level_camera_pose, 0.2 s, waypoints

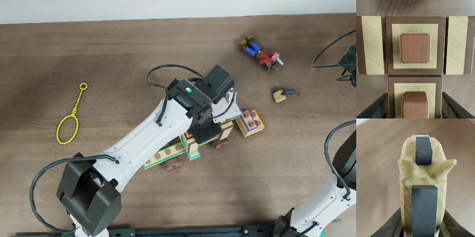R 532 755 464, 43 72 55, 79 0 -62, 24. L 72 745 255, 22 97 10, 41 0 -91, 43. Camera 896, 0 94 35, 100 0 0
R633689366543572555579500438024 L518686314522597510541500409043

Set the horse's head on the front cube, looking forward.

R632678365542571556580500440000 L518685314523597510541500409043
